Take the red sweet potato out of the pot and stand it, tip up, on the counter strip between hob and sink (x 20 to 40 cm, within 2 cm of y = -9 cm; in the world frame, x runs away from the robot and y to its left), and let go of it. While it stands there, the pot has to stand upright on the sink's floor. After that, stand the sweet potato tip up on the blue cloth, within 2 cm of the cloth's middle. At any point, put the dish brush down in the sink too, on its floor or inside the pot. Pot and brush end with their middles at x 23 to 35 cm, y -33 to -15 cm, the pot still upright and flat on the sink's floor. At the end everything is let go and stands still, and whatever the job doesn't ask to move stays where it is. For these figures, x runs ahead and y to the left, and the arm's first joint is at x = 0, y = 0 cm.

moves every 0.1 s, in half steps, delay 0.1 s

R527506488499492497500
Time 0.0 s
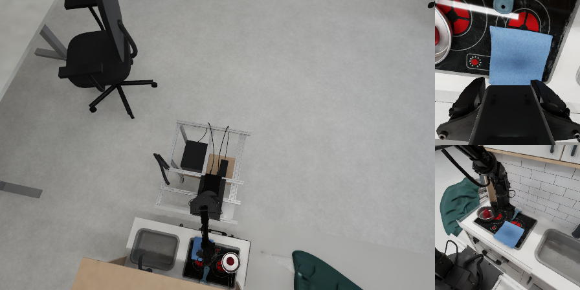C570 R489820225493599508600507497052

R560514478496484494500
R550512484497486497500
R557514483498486495500
R569518477499482493500
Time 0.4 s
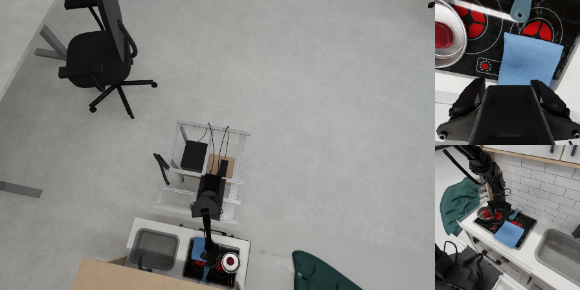C570 R494822222493600506600507505052

R566516478498484495500
R566518483498484495500
R565516480497484492500
R561514480499486493500
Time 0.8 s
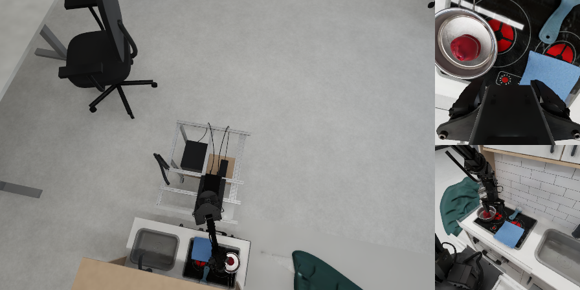C570 R505824217495600503599504516052

R545512491500490496500
R537512494500490496500
R537510494500492496500
R536508492500494496500
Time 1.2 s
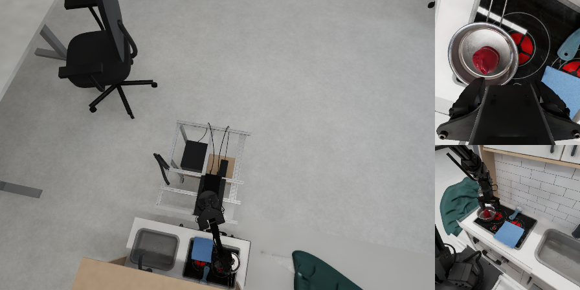C570 R511826214497600502597503523052

R530508496500494496500
R529506499500494496500
R527506498
R526506496500496496500
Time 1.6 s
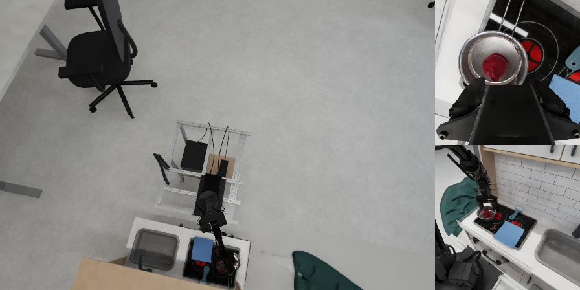C570 R515827212497600501596502526052

R525506498
R522506501499496497500
R517504501
R514502504
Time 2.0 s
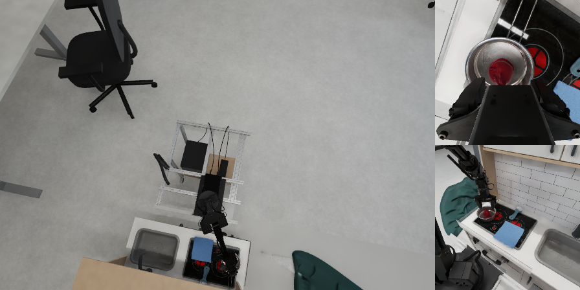C570 R517827211498600500596502529052

R511504505
R512502503
R512502503
R509502504
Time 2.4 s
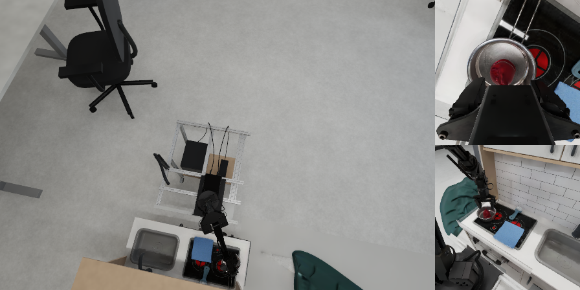C570 R518828211498600500596502529052

R506502502
hold
hold
hold
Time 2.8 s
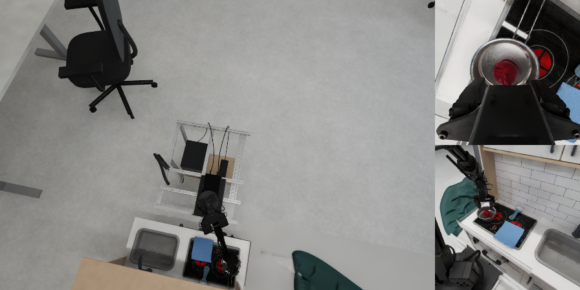C570 R519828211499600500596501529052

hold
R497516501
R497530503
R493532506
R494530508
R492522509
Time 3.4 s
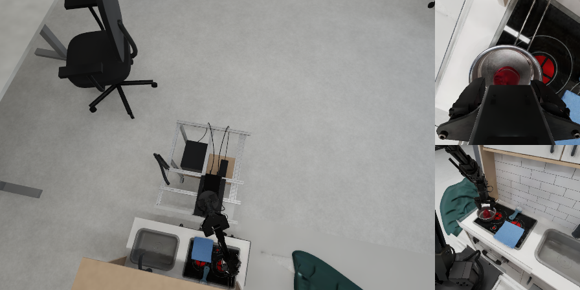C570 R520832210500600498596501530052

R492518509
R492518509
R494518508
R494520508
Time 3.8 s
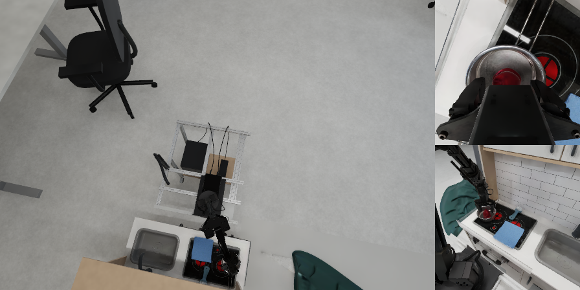C570 R519835210500600498596501530052

R492520509504502500500
R492514509
R493506506502500501460
R493504506502500501460
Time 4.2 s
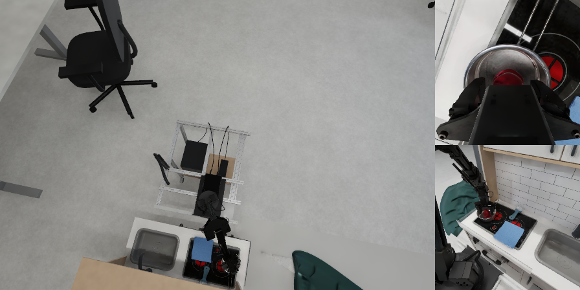C570 R520837211500600499596500529045

R493504506504500502463
R493502506502500501467
R492504508502500501467
R493504506502500501467
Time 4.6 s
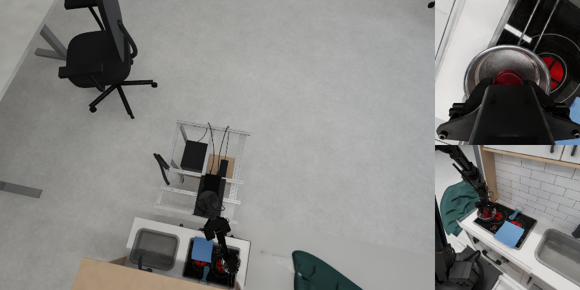C570 R520837211501600499596500530034

R496502505
R496502505
R496502505
R497502503
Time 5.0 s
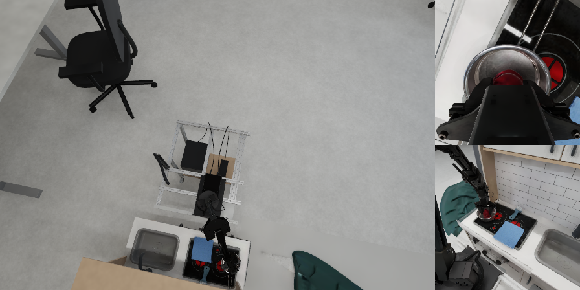C570 R519837211501600499595500530034

hold
hold
R490464502
R481428503
R460428502500504500490
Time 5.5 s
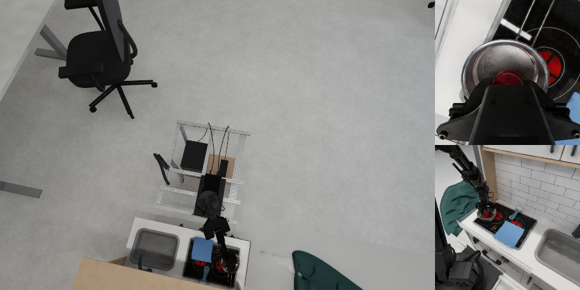C570 R517836213500600502595500530034

R449438493492506499490
R442454499494508499490
R435474500496508500490
R430486501496508500490
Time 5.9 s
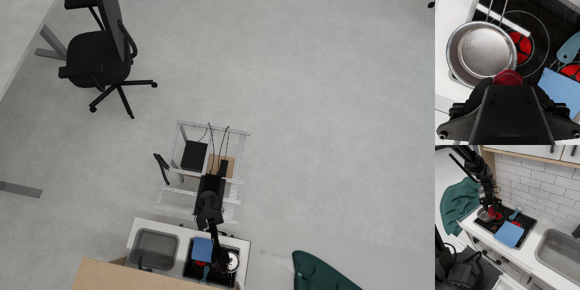C570 R507826215500600501596500527034

R429494502496508500490
R426496501496510500490
R424496500496510500490
R426496499494510499490
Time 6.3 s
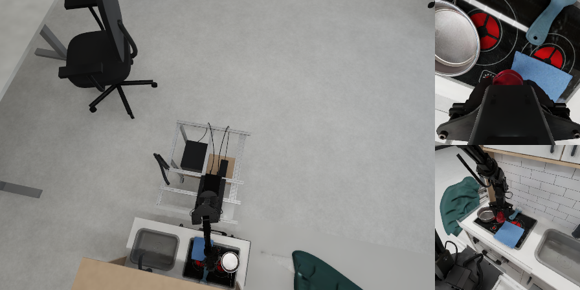C570 R494827218500600504597499523034

R426498501494510499490
R423498502495510502490
R423500502495510502490
R424500500496510500490
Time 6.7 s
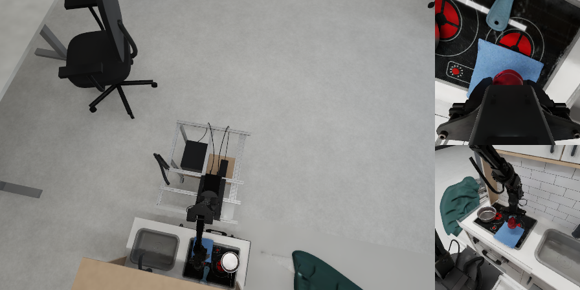C570 R479828220501600503598499518034

R422504504497510501490
R423504502495510502490
R428514500497510503490
R437516495497508503490
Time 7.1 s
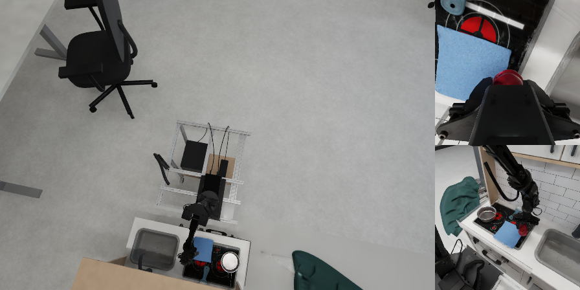C570 R466830223501600503599498514034

R447514492495506502490
R456510492495504502490
R465508491497504503490
R475508487495504502490
